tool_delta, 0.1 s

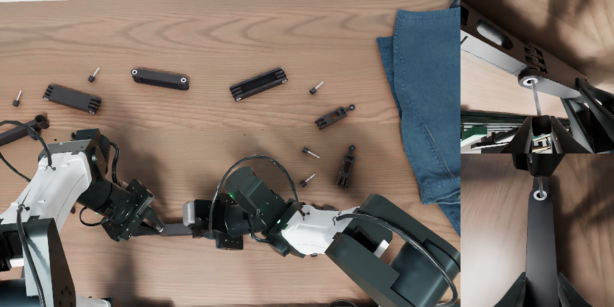R -85 878 158, -81 59 -3, -4 -1 100, 19. L -157 835 153, 56 79 -24, 61 -19 77, 13. Camera 907, -2 94 34, 100 2 0

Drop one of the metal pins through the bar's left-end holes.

R500500500500500500487 L495501490495503503496
